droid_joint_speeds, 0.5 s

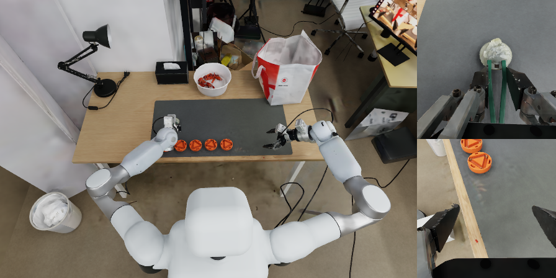R joints 22 19 -61 80 54 -12 -62, 544 -284 125, 27 69 -67, 93 -36 0, 88. L joints -10 -49 55 -83 -106 24 -44, 721 198 32, 71 -2 -71, -3 -100 0, 24. Camera -110 22 1262, 51 -1 -86, -4 -100 -1

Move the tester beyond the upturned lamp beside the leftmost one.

[0.00, 0.00, 0.00, 0.00, 0.00, 0.00, 0.00, 0.13, -0.03, -0.11, 0.06, 0.00, -0.06, -0.07, -0.10, 0.84]
